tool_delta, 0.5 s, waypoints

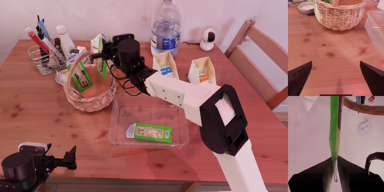R -142 417 550, -58 3 81, -79 -26 -56, 4. L -278 604 229, 12 57 82, 99 -6 -11, 88. Camera 696, 0 80 59, 100 0 0

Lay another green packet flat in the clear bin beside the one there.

R486499452498523476496 L500500500
